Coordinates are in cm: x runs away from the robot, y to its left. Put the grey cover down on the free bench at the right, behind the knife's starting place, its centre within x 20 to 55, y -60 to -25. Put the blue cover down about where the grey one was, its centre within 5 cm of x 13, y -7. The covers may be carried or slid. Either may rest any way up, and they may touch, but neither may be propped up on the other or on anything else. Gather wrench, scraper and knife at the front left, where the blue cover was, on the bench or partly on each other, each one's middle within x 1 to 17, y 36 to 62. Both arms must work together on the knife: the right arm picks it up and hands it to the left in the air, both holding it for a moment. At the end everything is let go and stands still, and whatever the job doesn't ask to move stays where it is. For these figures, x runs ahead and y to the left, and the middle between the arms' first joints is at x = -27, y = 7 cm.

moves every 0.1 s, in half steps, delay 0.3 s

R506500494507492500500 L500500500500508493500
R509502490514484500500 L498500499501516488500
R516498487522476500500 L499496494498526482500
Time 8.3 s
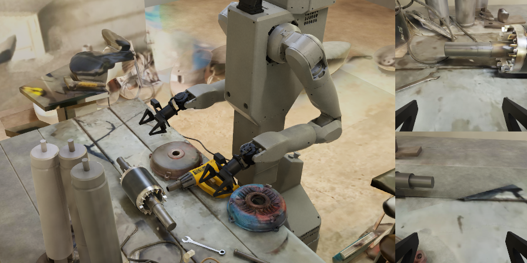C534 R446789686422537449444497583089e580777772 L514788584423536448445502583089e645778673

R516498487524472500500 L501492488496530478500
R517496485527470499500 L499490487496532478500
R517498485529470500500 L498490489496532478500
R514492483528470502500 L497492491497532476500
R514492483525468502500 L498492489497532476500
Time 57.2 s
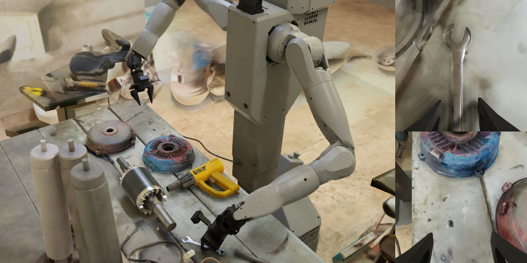C534 R444785734529571435409500459059e487679831 L512818540455587523546500589023e629756582

L501502503500500500490
L501502503500500500490
L502488501
L502474501
L504456498
L506442492
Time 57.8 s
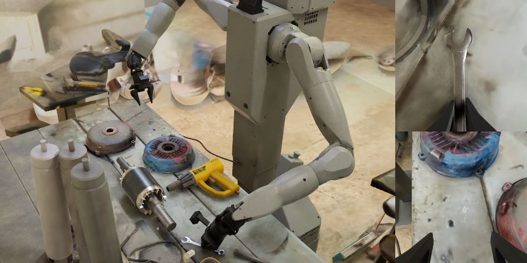C534 R444785734529571435409500459059e487679831 L511818541456587523546500589012e629756582

L506446484
L505458486
L502478494
L500488500
L499494497
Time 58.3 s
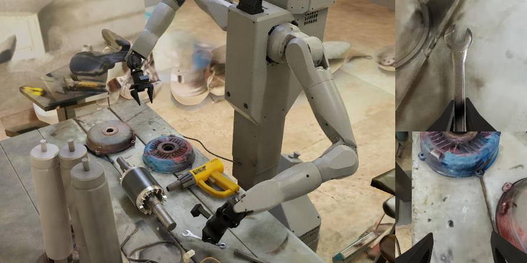C534 R444785734529571435409500459059e487679831 L512809541456587523546500589012e631754580

L499496497
L501494496
L501496496
L499496497
hold
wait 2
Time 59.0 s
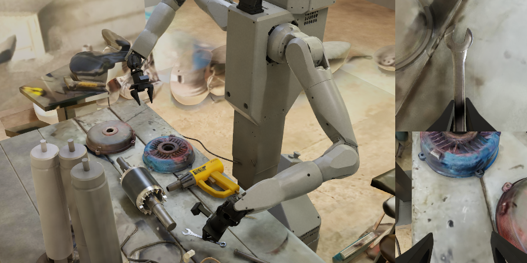C534 R444785734529571435409500459059e487679831 L512808541456587523547500588012e633753580

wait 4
L516500508500496500490
L532500517500494500490
L553504529501492498490
L566514535502490497490
L570516540502490497490
L569512541501490498490
L570510542501490498490
L572512544501490498490
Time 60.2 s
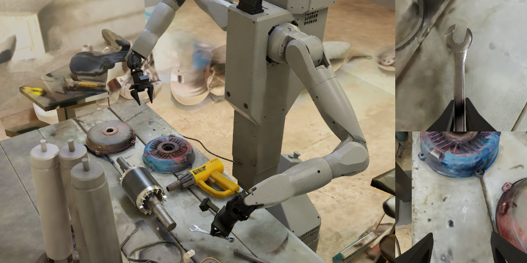C534 R444785734529571435409500459059e487679831 L522806546454586520539499592012e644752584

L575512546499490497490
L577512547501488498490e577488550
L579512548501488498490e577486554
L580510549501488498490e577488561
L582512550501488498490e575488567
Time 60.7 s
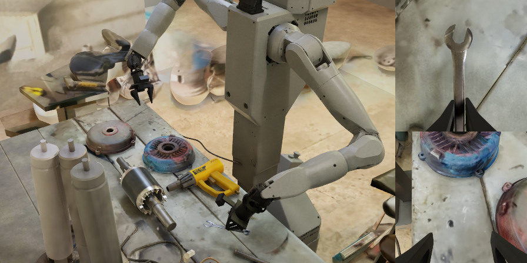C534 R444785734529571435409500459059e487679831 L536806553452586516532500595012e659750592

L583514556504486498490e575490575
L581524552504486498490e568492575
L570530547504488498490e557494570
L554530539501492498490e540498556
L528534523
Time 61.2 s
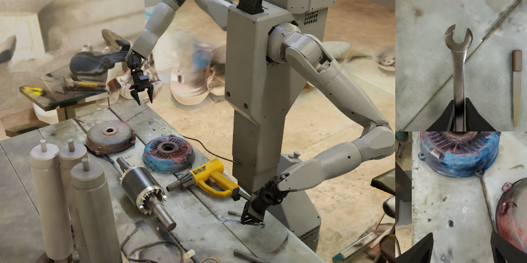C534 R444785734529571435409500459059e487679831 L551806560451586511523500597011e672747602

L509530508
L498522496
L497518493
L498514496
L499512497
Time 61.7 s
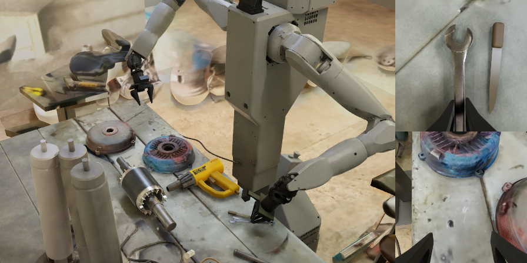C534 R444785734529571435409500459059e487679831 L558813566452587511519498598011e678747611

L501514498
L500516500
L500518500
L498512499500500500526
L499504497500500500526
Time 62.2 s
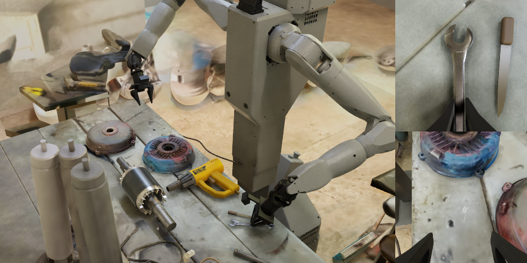C534 R444785734529571435409500459059e487679831 L558816565452587510519499598011e677748611

L499502497499500502521
hold
hold
hold
hold
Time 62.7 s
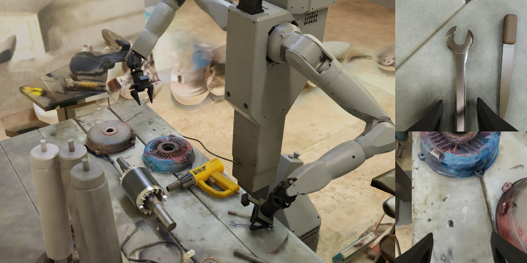C534 R444785734529571435409500459059e487679831 L557818565451587511519499598035e677749611

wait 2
L500480500
L500460500
L501444491
L506440484501504498500
L512460457501508498500
L514480437499510497500
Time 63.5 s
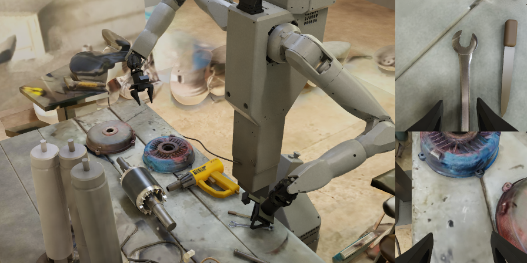C534 R444785734529571435409500459059e487679831 L557812564450586509519500598035e677747610

L517494425498510499500
L514492425500510500500
L513490424500512500505
L512490421498512499505
L510490420498510499500
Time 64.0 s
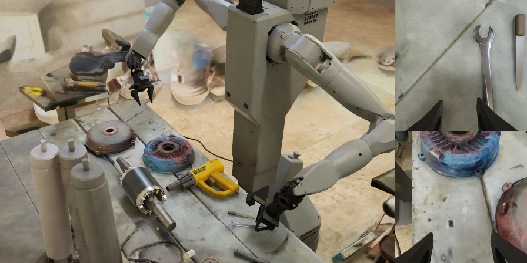C534 R444785734529571435409500459059e487679831 L561807551452587514526499596035e677741601

L510490425500510500500
L513490424500510500500
L510490427500510500500
L505488450497506501500
L501488460499506502500
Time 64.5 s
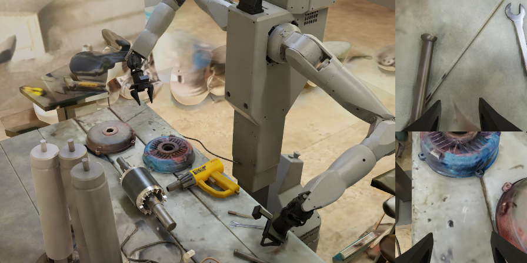C534 R444785734529571435409500459059e487679831 L565806533454587519536499593040e672736591

L503492466500506500500
L507496461501504498500
L503490466
L499488473499504502500
L500492483499504502505
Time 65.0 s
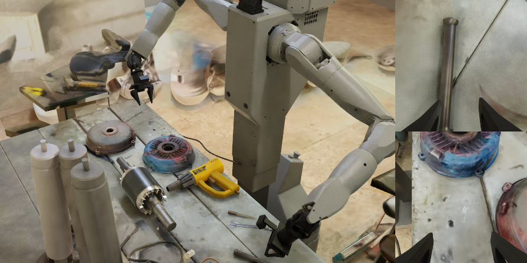C534 R444785734529571435409500459059e487679831 L567806523455587521540498592040e668734584

L500496486500502500505
L501494484
L501494481500502500500
L501492481
L499492487
